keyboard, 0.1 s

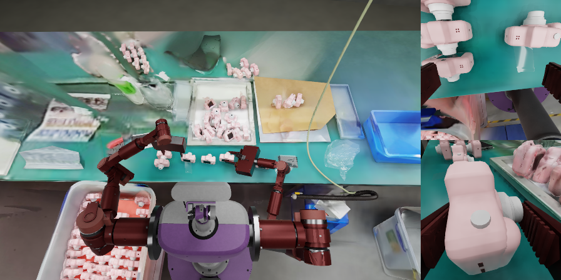R 81 1223 562, -85 39 35, 38 0 93, 53. L -224 1153 554, 1 100 0, 99 -1 -14, 92. Camera 1284, -2 88 48, 100 2 0

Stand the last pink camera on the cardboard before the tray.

R> f2 x7
